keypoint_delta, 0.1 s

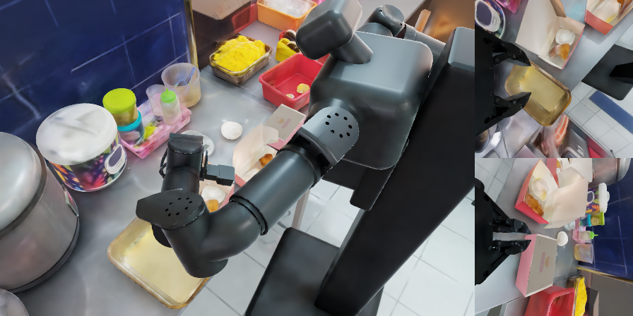R 231 1057 937, -78 54 32, 38 0 93, 13. L -167 925 543, -18 98 -7, 1 -7 -100, 67. Camera 1132, 0 78 63, 100 0 0

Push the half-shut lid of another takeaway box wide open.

R495506502505500511495500487 L500500500
